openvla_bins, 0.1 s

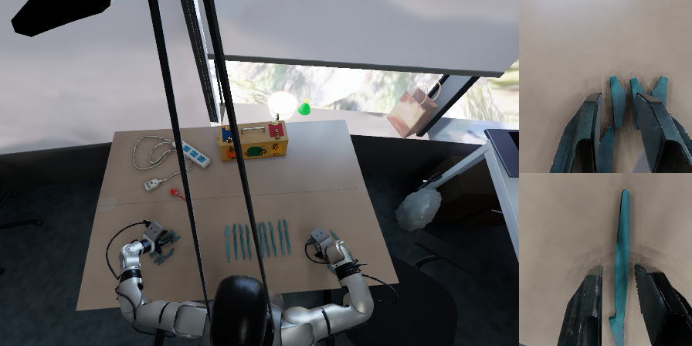R 240 312 973, -12 35 93, 85 -44 28, 23. L -367 246 1002, 43 -16 89, 80 53 -29, 27. Camera 1021, 1 -47 -88

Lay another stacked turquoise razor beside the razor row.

128 128 129 129 128 128 75 128 128 128 128 128 128 86
